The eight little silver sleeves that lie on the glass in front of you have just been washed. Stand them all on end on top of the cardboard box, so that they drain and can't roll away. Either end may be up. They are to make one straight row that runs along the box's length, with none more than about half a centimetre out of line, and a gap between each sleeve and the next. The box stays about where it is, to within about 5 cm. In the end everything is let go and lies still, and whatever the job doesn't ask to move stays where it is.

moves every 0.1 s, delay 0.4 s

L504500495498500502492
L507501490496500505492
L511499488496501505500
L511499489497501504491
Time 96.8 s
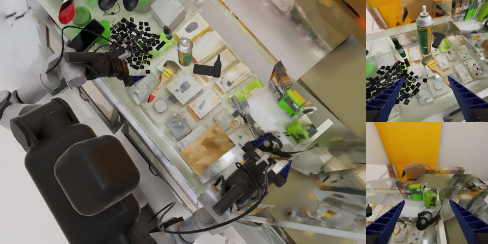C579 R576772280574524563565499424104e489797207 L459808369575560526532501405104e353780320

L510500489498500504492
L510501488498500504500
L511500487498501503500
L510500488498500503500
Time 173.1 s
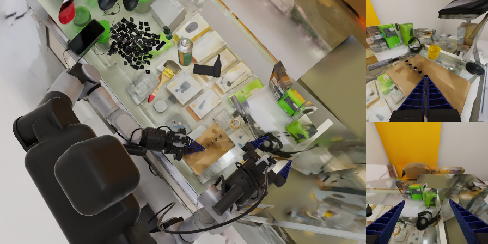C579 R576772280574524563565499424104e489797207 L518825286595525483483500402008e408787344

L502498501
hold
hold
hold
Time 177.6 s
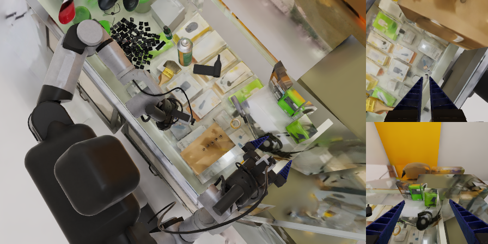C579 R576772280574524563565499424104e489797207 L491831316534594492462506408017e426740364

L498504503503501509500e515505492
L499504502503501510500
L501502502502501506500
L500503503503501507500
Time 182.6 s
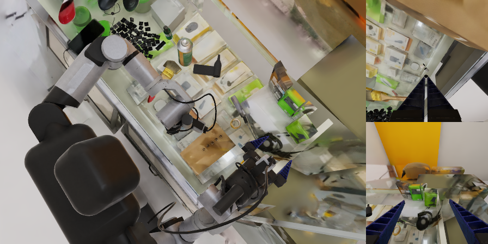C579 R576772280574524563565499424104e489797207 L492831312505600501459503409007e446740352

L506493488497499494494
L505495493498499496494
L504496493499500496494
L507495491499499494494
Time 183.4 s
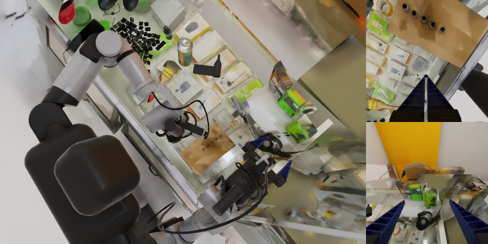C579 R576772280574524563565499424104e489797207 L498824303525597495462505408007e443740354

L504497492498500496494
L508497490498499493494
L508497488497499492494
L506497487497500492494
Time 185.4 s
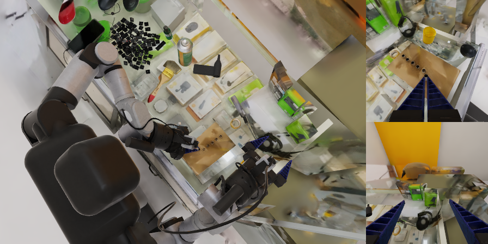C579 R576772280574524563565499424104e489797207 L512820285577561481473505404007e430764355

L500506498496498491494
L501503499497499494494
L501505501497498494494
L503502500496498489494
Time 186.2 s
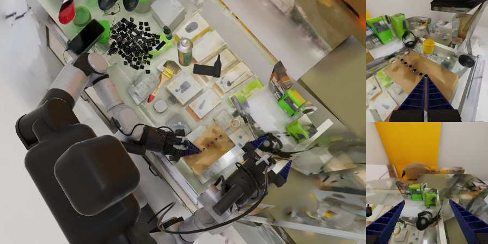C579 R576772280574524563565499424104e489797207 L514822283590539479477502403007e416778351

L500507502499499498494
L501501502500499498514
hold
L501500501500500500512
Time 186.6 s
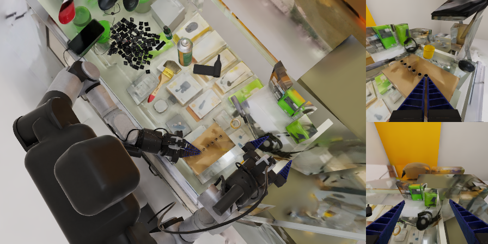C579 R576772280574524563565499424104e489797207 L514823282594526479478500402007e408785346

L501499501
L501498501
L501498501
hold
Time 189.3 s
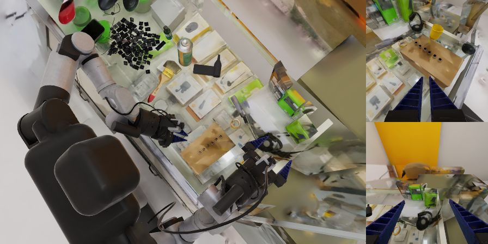C579 R576772280574524563565499424104e489797207 L502820296578559479479493402017e411761363

L494506511501499509500
L494506512502499508500
L494506511502499508500
L494507511501498510500
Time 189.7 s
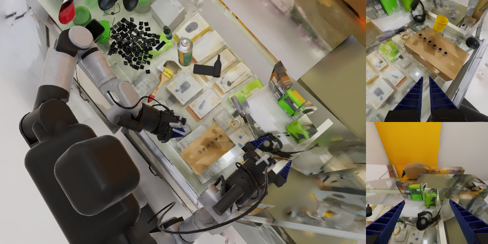C579 R576772280574524563565499424104e489797207 L499823301571568480481491402017e412753365

L495507512501498511500e509492500
L496507512502498510500e509494499
L500503506501498505500
L499504505501498506500
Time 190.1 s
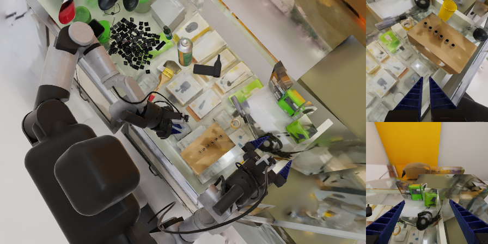C579 R576772280574524563565499424104e489797207 L496825306561577482483491402017e415748366

L495507506501497511500
L497506507502497511500
L499506506502497510500
L498507505501497510500
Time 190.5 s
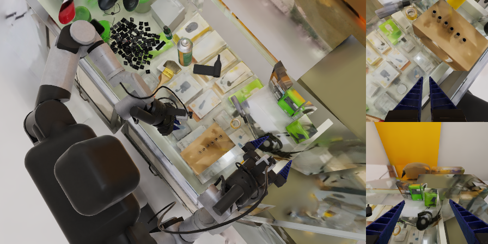C579 R576772280574524563565499424104e489797207 L494828309551585486488491401017e419745365

L499506505501497510500
L500503504501498506500
L500503503501497506500
L497506502501496509500
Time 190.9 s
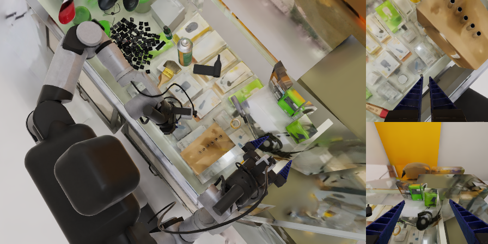C579 R576772280574524563565499424104e489797207 L492830312537592489493491401017e425743363

L500505503501497509500
L500504503501498507500
L500504503501496507500
L499505501501495509500
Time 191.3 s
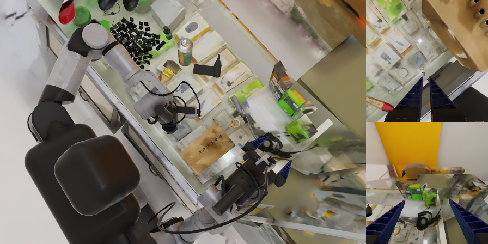C579 R576772280574524563565499424104e489797207 L492832313528596492498492400017e430743362

L500505502501495510500
L500503502500497506500
L500503502500496507500
L499504501501495511500
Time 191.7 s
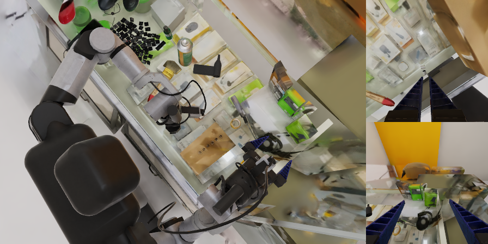C579 R576772280574524563565499424104e489797207 L491834314517598494504493400017e436743358

L501504501501495509500
L500504502500494510500e514510486
L499505502500493513500e518512482
L501505500500493511500
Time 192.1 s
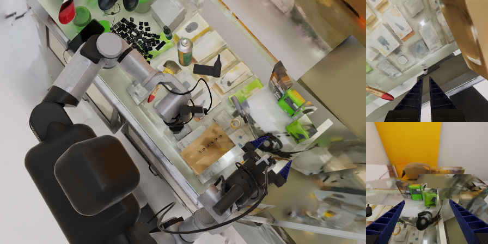C579 R576772280574524563565499424104e489797207 L490835314502600495511495401017e442745354

L501504501500494508500
L501502501500497504500
hold
hold
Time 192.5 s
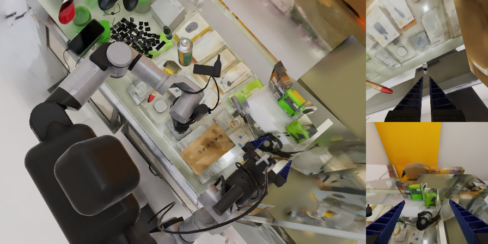C579 R576772280574524563565499424104e489797207 L490837314486599496520498402017e448748348

hold
hold
L499503500500501500500
L499505500500503500500
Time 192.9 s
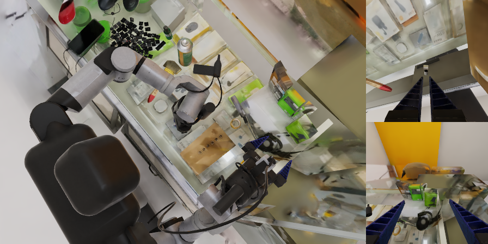C579 R576772280574524563565499424104e489797207 L490837314481598495524500403017e451749345

L499506500500503500500
L498505500500502500500
L499505500
L499506500
L499506500
L500504500
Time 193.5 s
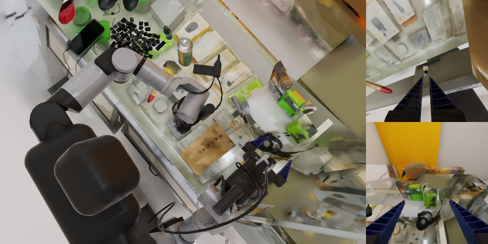C579 R576772280574524563565499424104e489797207 L490839314481598496521500402017e451750344

L500504500
L500505500
L499505500
L499504500
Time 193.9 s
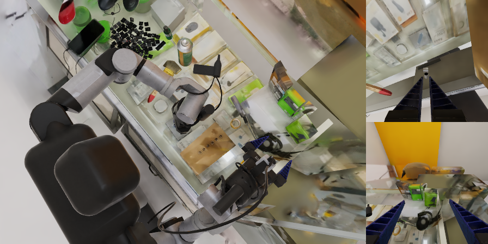C579 R576772280574524563565499424104e489797207 L490840314481598496520500402017e451750344

L499504500
L500503500500500500484
L500502500500500500484
L500501500500500500495
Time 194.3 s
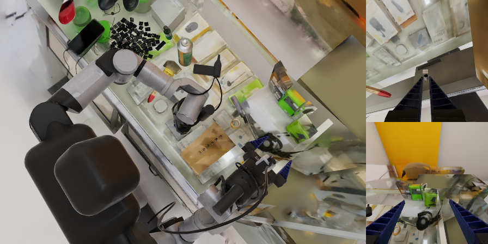C579 R576772280574524563565499424104e489797207 L490842314481598496520500402017e451751344

L500501500500500500495
L500501500500500500495
hold
hold
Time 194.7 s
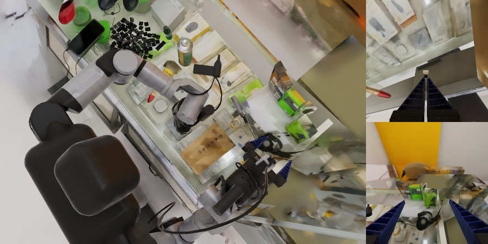C579 R576772280574524563565499424104e489797207 L490842315481598496520500402007e451751344

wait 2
L500495499500502497495
L500488499500503495495
L504479494500506491495
L507473489499508487495
L509473482499509484495
L510476479499509484495
L510479474498509484495
L512481474498508484495
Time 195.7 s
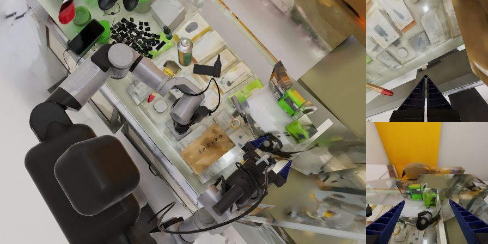C579 R576772280574524563565499424104e489797207 L490838314488599497516499401007e449748347

L509487478498507488495e494504504
L507492485498505491495e495507503
L504496487498503493495
L505495487498503493495
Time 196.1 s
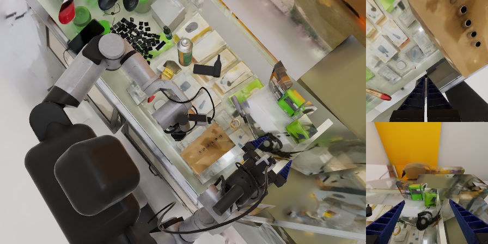C579 R576772280574524563565499424104e489797207 L495828306511599495503495400007e444742353

L504496490499502494495
L505496490499502493495
L506497488498503492495
L505498487498503492495
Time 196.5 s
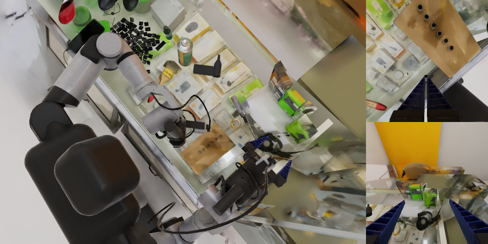C579 R576772280574524563565499424104e489797207 L498823298526596491493492401007e442744354

L504498488498503493495
L504499487498503491495
L505499488498503489495
L503501487498503490495
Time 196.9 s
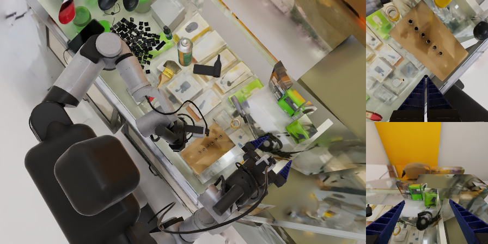C579 R576772280574524563565499424104e489797207 L501821293537592488488492401007e441745354

L504501489497503489495
L503502488497503489495
L502503491498502490495e486521501
L502503491498502490495e484524501
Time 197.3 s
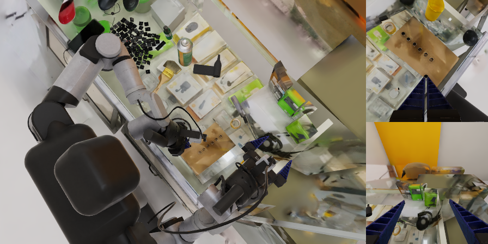C579 R576772280574524563565499424104e489797207 L504820288550585484482492402007e439748355

L502503492497502489495
L501503492497502490495
L498504496498501495495
L499503496498501494495
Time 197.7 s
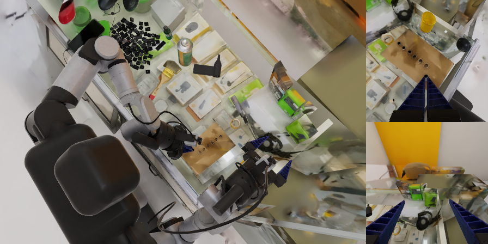C579 R576772280574524563565499424104e489797207 L507820285563575479477492403007e434755356

L502502497498500491495
L500506496498500491495
L500505497499500494495
L499505497498500494495
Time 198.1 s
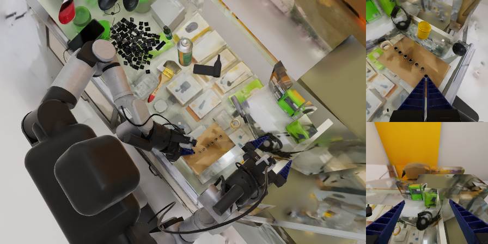C579 R576772280574524563565499424104e489797207 L508820282572565475473493404007e428763356

L501503497498500490495
L499507498498500490495
L498506498499500495495
L499505499499499493495
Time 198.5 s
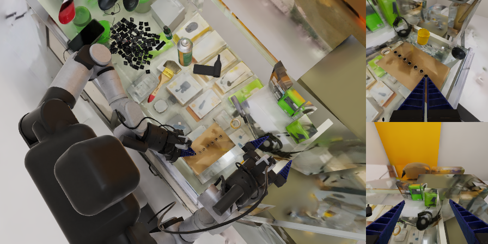C579 R576772280574524563565499424104e489797207 L509821281579555474472495404007e422769355

L502502498499499488495
L498508499498499491495
L500506500499499492495e475520484
L500506500499499491495
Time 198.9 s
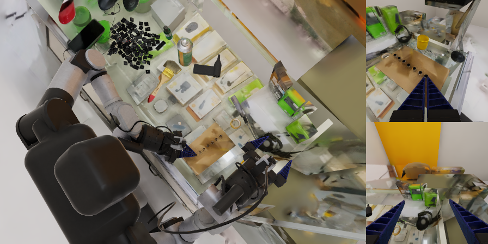C579 R576772280574524563565499424104e489797207 L510822280586543473471497404007e414776353

L500507501499499494495
L499508502499498498495
L500502501500499499514
L499502500
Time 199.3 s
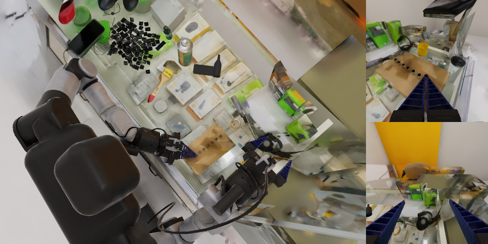C579 R576772280574524563565499424104e489797207 L510822279592528472471500404007e405784348

L500500500500500500506
hold
hold
hold
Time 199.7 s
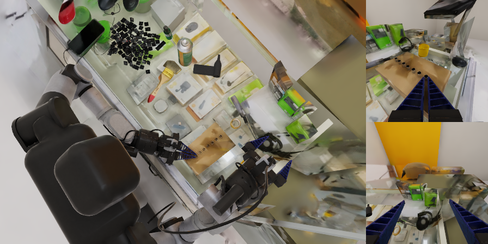C579 R576772280574524563565499424104e489797207 L510824279593524473473500404014e401787344

hold
hold
L498496501
L495493501501501501500
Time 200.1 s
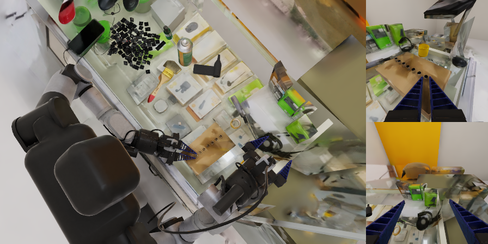C579 R576772280574524563565499424104e489797207 L510824279593524473472500404017e401787344

L492489503505504504500
L491484505507506506500
L493486508507506506500
L493492509507506505500
L494495511507506505500
L495496509506505504500
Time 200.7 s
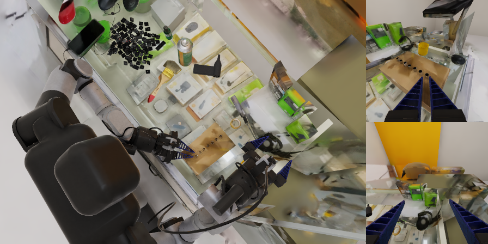C579 R576772280574524563565499424104e489797207 L507822281591530472470503405017e402782349

L496497509506505504500
L495500511506505506500
L496499513507505506500
L497499510506505504500
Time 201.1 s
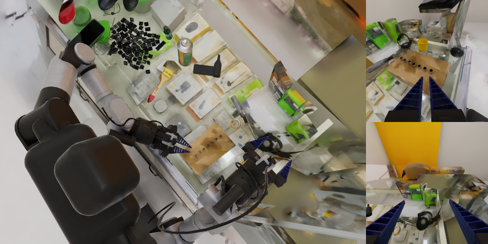C579 R576772280574524563565499424104e489797207 L505820285586540469462509408017e407771358

L497500510506505504500
L496503512507505506500
L497502513507506505500
L497501510506505504500e503482504
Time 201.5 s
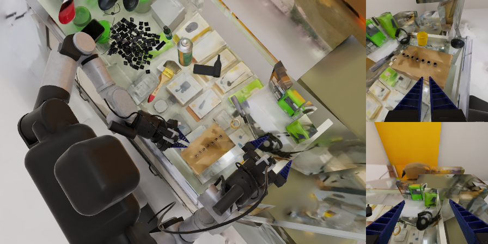C579 R576772280574524563565499424104e489797207 L503820290580550467455514412017e411759363

L497503512506504505500
L498503512506505505500
L498503515507505505500
L498503512506504505500
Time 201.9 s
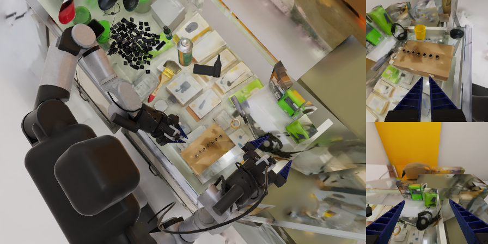C579 R576772280574524563565499424104e489797207 L501821295573559466447518417017e414749366

L498504511506504505500
L497505512507505505500
L497505514507506506500
L498504511506504505500
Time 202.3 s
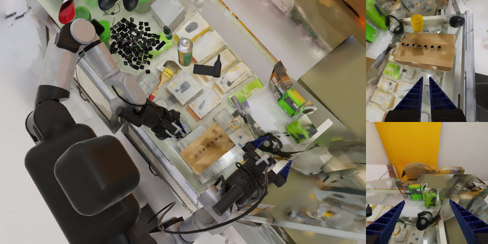C579 R576772280574524563565499424104e489797207 L499823300566568467440521423017e417741366

L499505511507505505500e508491497
L497507511508506507500e510491496
L500505512508505506500
L499506510508507507500
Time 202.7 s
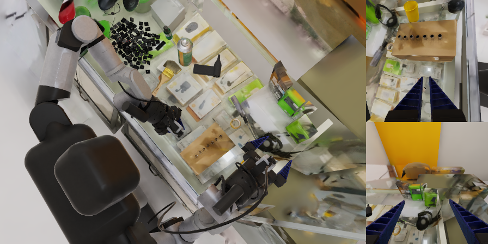C579 R576772280574524563565499424104e489797207 L498825304558575469433522429017e421734365

L499507510509507507500
L501505509508506506500e510502496
L499506507508506507500e507509498
L499505505507505507500
